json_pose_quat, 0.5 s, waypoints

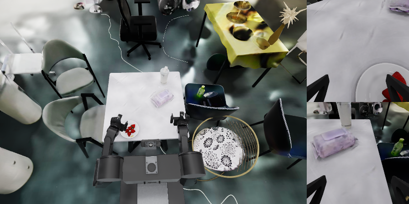R 444 -230 125, 93 0 -36, 0 -100 -1, 99. L 422 217 106, 79 -25 -57, -38 -92 -13, 84. Camera -149 2 1307, 52 -3 -85, -4 -100 1
{"right": {"position": [0.444, -0.230, 0.125], "rotation": [0.004, -0.825, 0.003, -0.566], "gripper": 0.099}, "left": {"position": [0.422, 0.217, 0.106], "rotation": [0.035, 0.862, -0.202, 0.464], "gripper": 0.084}}

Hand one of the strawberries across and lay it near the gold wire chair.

{"left": {"position": [0.408, 0.201, 0.096], "rotation": [0.061, 0.822, -0.485, 0.291], "gripper": 0.061}}
